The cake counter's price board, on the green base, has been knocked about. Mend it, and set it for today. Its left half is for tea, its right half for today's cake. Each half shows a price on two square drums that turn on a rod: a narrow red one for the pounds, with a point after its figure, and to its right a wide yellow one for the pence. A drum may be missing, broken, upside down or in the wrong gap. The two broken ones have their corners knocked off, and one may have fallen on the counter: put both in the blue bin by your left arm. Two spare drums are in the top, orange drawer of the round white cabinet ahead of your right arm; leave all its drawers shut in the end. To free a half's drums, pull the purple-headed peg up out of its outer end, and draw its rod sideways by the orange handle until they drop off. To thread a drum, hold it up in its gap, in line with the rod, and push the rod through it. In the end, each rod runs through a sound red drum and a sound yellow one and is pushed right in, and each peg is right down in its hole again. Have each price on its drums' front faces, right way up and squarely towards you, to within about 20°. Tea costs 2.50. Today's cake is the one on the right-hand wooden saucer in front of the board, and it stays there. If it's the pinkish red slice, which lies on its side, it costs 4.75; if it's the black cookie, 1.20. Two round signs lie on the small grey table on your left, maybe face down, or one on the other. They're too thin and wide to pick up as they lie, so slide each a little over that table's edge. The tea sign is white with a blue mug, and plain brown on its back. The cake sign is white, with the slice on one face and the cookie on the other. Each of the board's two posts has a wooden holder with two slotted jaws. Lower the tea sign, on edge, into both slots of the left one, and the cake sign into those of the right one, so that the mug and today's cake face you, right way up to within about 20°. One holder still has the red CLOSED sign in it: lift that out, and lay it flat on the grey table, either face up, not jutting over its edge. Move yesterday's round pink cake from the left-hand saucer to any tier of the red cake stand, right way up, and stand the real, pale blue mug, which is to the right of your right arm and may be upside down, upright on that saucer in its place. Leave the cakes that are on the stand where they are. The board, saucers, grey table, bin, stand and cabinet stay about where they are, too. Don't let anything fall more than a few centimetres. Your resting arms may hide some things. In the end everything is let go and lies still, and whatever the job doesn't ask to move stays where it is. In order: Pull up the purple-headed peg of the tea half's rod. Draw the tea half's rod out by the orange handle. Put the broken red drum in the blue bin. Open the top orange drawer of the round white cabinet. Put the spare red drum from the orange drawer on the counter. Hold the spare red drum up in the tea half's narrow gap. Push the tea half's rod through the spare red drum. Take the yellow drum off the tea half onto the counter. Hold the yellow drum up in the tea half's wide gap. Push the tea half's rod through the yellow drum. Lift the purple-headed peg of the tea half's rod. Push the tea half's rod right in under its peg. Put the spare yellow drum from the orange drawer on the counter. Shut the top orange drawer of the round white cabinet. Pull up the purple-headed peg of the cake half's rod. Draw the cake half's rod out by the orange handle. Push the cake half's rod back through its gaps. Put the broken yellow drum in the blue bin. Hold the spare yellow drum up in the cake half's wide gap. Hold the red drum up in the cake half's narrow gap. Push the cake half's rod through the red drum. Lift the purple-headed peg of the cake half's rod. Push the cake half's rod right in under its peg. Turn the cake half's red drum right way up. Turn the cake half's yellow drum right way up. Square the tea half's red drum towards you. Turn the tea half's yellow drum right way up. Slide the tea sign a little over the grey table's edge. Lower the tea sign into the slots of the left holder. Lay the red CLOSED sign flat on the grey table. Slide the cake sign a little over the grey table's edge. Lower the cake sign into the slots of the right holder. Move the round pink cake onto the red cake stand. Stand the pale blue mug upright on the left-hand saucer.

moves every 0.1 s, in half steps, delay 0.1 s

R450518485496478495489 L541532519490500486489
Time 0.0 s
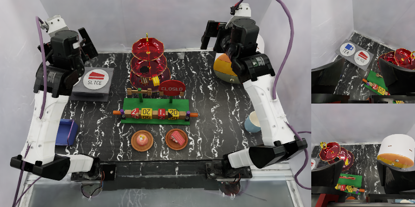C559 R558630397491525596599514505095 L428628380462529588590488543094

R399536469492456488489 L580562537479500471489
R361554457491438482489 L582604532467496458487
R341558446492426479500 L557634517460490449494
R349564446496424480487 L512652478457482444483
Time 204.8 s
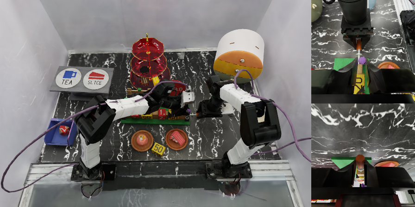C559 R555726362490600500496500400020 L541711358589545497496502400016

L503500503
L503492503
L503492503
L503492503
L503494503
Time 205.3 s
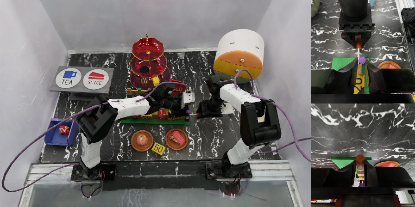C559 R555726362490600500496500400020 L541712358589546497496501400016

L501496502
hold
hold
hold
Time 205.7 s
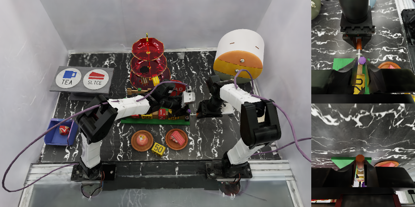C559 R555726362490600500496500400020 L541712359589545497496501400016

L496500501
L493500504501498502490
L493500504
L493500504
L495500504
L495500504
L495500504
L495498506
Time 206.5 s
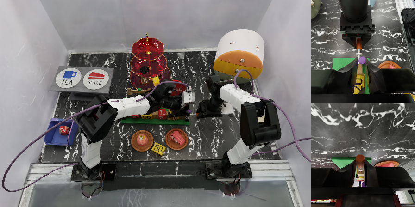C559 R555726362490600500496500400020 L541712359589546497496501400016

L495498506
L497498505
L497498505
L499496502
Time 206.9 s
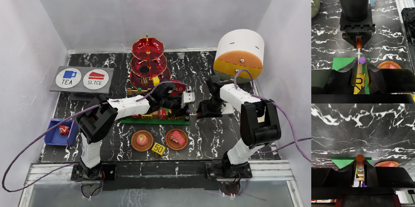C559 R555726362490600500496500400020 L541712359589546497496501400016

hold
hold
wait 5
L500496500499500498504
L502498499
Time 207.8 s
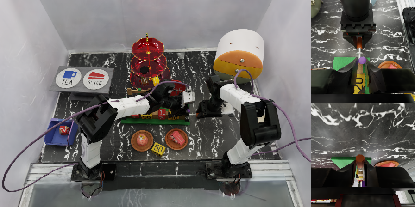C559 R555726362490600500496500400020 L541712359589546498497501400016

L502502499
L504508501498500501500
L504512501
L504516501
L504522501497500503500
L504524501
L505524503
L505524503
L505524503
L505524503
L505524503
L504524501
L505518503
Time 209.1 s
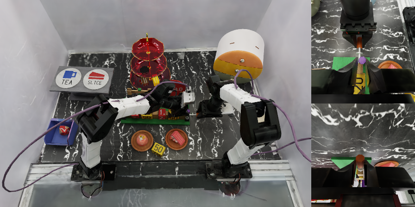C559 R555726362490600500496500400020 L541714359588547498497501400017

L502510499
L501506498
hold
hold
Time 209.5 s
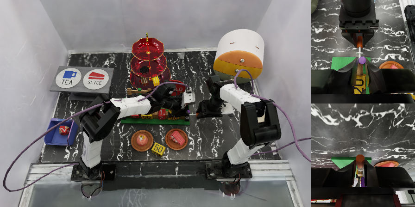C559 R555726362490600500496500400020 L541715360588547498497500400017

hold
R500500500500500500516 L501504498498500501500
R500500500500500500516 L502510499497500503500
R501500502499500490513 L502514499
R499498511502504479500 L502516499
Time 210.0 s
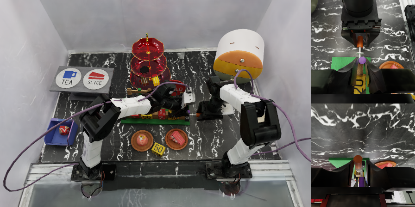C559 R556727360491600498498497400035 L541716360588548497497500400017

R500496515504504470500 L499510498
R503496516502506464500 L499504498
R504496515501508462500 L499500498498500501524
R506500515499510461500 L499500498498500501524
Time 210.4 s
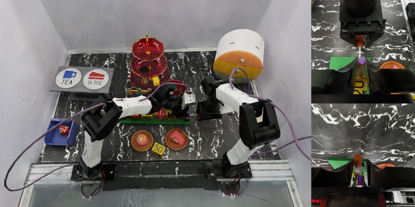C559 R555726360505600499501499400035 L541718360588548497497499400020

R506502515500512471500 L499500498498500501519
R506502515501512481500
R506502513501512489500 L489478499
R506502513502510491500 L481460499
